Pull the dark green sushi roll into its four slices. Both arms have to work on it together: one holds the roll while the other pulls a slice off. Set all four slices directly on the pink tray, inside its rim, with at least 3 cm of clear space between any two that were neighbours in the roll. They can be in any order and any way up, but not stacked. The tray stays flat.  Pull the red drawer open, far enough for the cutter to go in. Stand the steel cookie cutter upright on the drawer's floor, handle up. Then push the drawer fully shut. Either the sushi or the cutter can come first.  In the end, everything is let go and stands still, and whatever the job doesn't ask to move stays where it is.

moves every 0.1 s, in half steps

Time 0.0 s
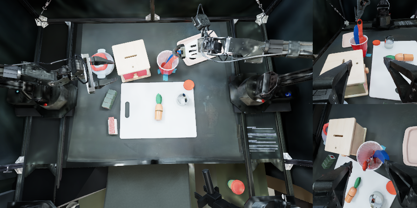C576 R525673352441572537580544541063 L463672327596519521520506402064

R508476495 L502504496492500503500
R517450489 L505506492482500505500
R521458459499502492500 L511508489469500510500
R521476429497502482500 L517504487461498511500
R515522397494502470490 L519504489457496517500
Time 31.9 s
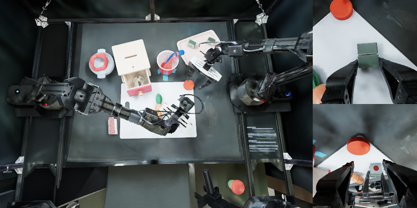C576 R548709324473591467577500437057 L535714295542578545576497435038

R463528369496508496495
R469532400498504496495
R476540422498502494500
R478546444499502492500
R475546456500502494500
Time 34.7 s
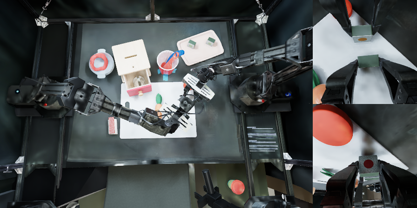C576 R542715308474591467575498434037 L535714295542578545576496435038

R546452589500492498490
R552448616500490498490 L498504506
R551448630500490500490 L500502506
R554468640500490500490 L500500506
R556486644500490498490 L500502506
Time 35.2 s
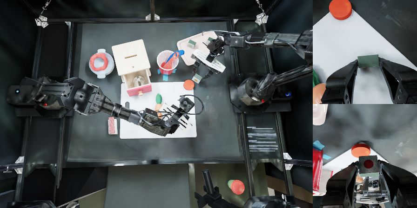C576 R553706335477591465580498441037 L535714294542578545576496435038

R558506646498490498490 L500502504
R558516644498490498490 L498502504
R556520640498492498490
R552518638500490498490
R544522615500492498490
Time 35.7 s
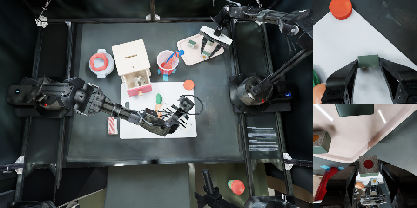C576 R566710366480590462584496447037 L535714294542579545576497435038

R535526593500492498490
R520536556
R510544529
R501528512
R499510508
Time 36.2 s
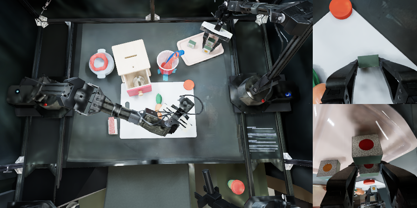C576 R570718375482590461586495449037 L535714294542579545576497435038

R500500504
R500498504
R500496504
R500496504
R500496502
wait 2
R500498502500500500521 L502500502500500500524
R500498500500500500521 L500498502500500500524
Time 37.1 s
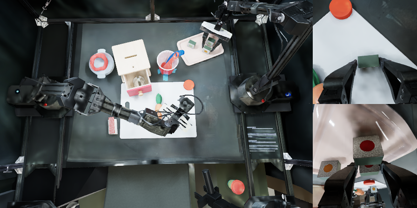C576 R570718375482590461586495449048 L535714295542579545576497435050

R500500502502500500516 L502498502500500500517
hold
L502496500
R500500500 L502496498
R491480485 L495472492
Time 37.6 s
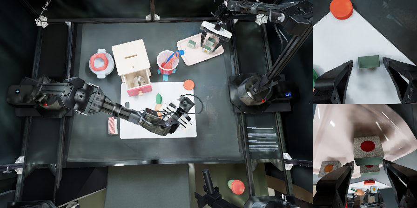C576 R570717376482591462586496449057 L534714295542579546576497435060

R484462469 L489446485
R470446440498502500500 L473424482496494498500
R460440415 L459418483490486495500
R450464384498504500500 L436440491482472493500
R446488364498506500500 L422464498476462492500
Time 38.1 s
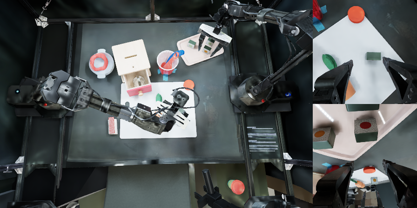C576 R562707361480591463585497447057 L527699295539580545584489447060

R444506354498508500500 L411492510476456494500
R446510354498508500500 L407506517478452498500
R448512354498508500500 L404514521480450501500
R450512354498508500500 L404516525480450501500
R450512354498508500500 L406522527482448501495
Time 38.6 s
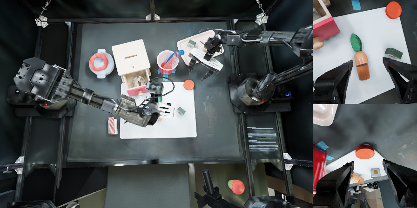C576 R549707330477591465581498441057 L508698300526587542596478485059

R452514354498508498500 L408528525484446501495
R456514362498506498500 L414538522488450503463
R461516373498506498500 L420540520490454505466
R469514400 L435540515494464506465
R479516422500504498500 L449536514496470506482
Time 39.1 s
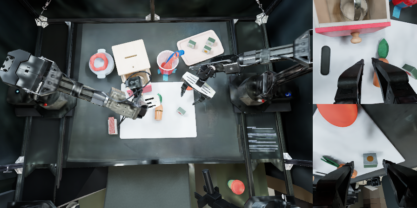C576 R539708304475591466578499437057 L493703305513591540595477522010

R487512457 L467528508498482506493
R493512481 L480520503500492506500
R498510494 L488516501502498506500
R500510498 L490514501
R500510498 L492514499
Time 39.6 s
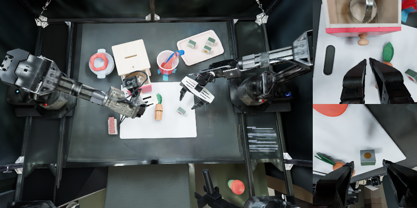C576 R538708300474591467577499437057 L491704306510591540594478527005

R500510498 L490516499
R500508498 L492514499
R500504498 L494514500
L496510500
L498506500
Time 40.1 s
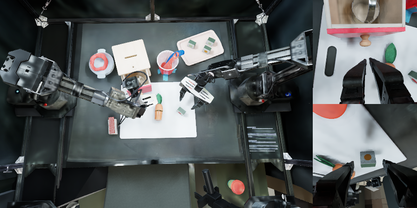C576 R538709300475591467577498436057 L490705306508591541594480527005

L498504498
hold
hold
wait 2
R493512491
R485524481
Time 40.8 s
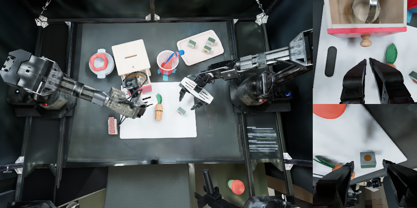C576 R537711299475591467577498436057 L490706306508591541594480527005

R482530475498502500495
R480530474500502500495
R481528479500502500492
R483526481500500500495
R491516489
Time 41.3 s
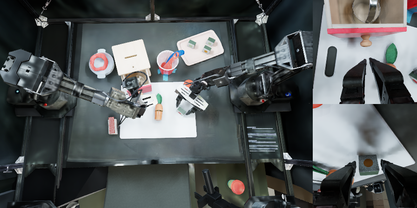C576 R534717295475591467576497435049 L490706306508591541594480527005

R496506494
R498500498500498500471
R500500500500498502471
R500500500500498500483
R502500500500498500483
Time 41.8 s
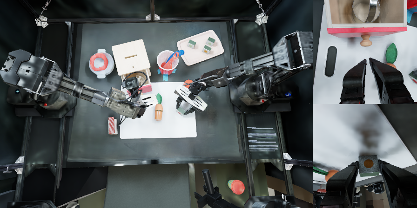C576 R533718294475591467576498435037 L490706306508591541594480527005

R502500500500500500483
R509480513 L495500520
R518464525 L489500537
R538460557500498500490 L488496555
R550466586500496500490 L489492567
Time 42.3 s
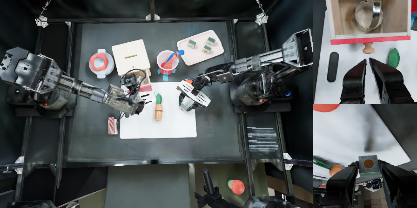C576 R535713297475591467578498437037 L488707309507591540594481526005

R562476611500494498490 L487492573
R570480619500494498490 L487494573
R573482624498494498490 L485494575
R576484622498494498490 L485494575
R565490625498494498490 L485494571
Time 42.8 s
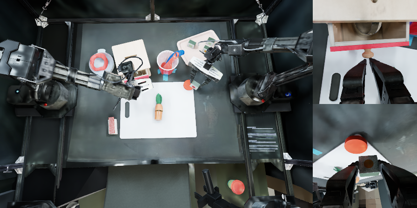C576 R549708324477591465582499442037 L485706323508591540594480526005

R551490628498494498490 L485494567
R516500636500494498490 L486494561
R494512636498492498490 L488494553
R481518631500492500490 L491496537
R479518625500492500490 L496496524
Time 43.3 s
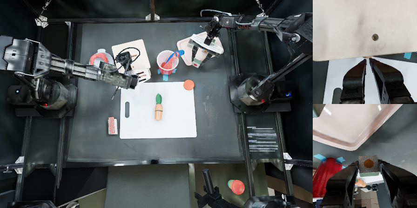C576 R553709355480591463585498448037 L482706333508591540594480527005

R483522603 L499496514
R488526581500496500490 L499494512
R494534550 L499494512
R498540530 L499494512
R499524514 L499498512
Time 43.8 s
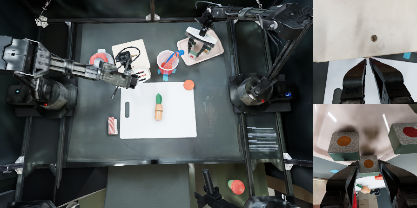C576 R551717367482591462587497451037 L483706333508591541594480526005

R497508508 L497498510
R497498508 L499498508
R498496506 L500500506
R500496506
R500496506
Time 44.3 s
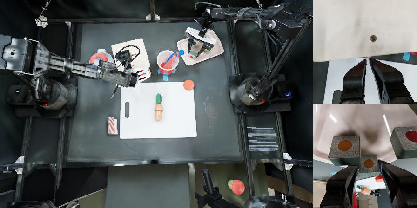C576 R551718368482591462587497451037 L482705334508591541594480527005

R500496504
R500496506
hold
hold
hold
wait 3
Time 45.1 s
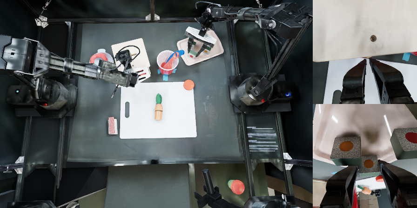C576 R551718368481591462587497450037 L482705335508591541594480527005

R500500500500500500521 L506498476500500500506
R500500498500500500521 L511498457500500500506
R500500500500500500516 L519474435500500500528
L528450420498502498525
R500502498 L525444428498504496530
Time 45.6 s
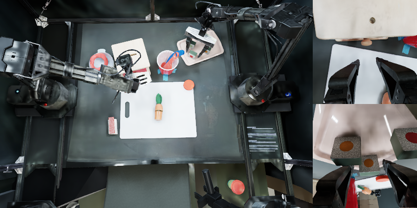C576 R551718368481591462587497450057 L483703329505591542594482528033

L522444443498502496518
R500482500 L517458463498502494509
R500464500 L514474475498502494500
R500436502 L514484479496502494500
R502418504 L514486479496502494500
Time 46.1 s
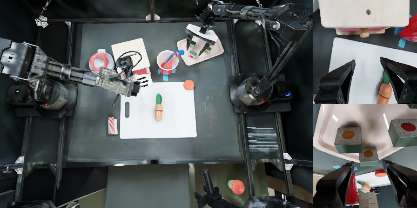C576 R550711368481590462587498451057 L484697324505591541594482528050

R505412510 L513486481498502494500
R511414517 L511486483
R513430519 L509490485
R511446515 L507494490
R507468511 L504498494
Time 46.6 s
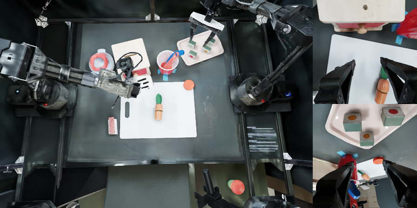C576 R552696371481590462587498451057 L486696322508591541594480527050

R504486504
R502494502
R500496502
hold
hold
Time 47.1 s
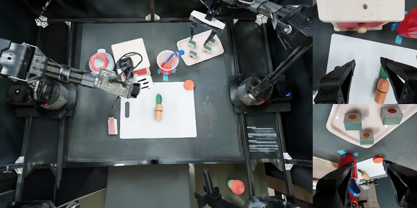C576 R552695372481591462587498451057 L486696321508591541594480527050

hold
hold
hold
hold
hold
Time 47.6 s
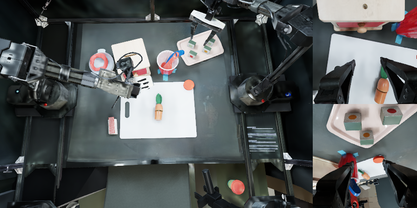C576 R552694372481591462587498451057 L486696321508591541594480527050

hold
hold
hold
hold
hold
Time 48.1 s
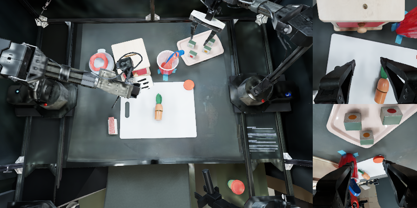C576 R552694372481591462587498450057 L486696321508591541594480527050

hold
hold
hold
hold
hold
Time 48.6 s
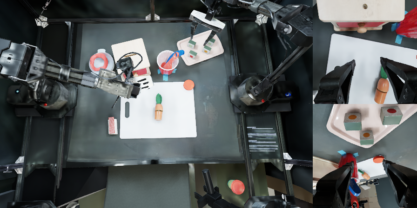C576 R552694372481591462587498450057 L486696321508591541594480527050

done
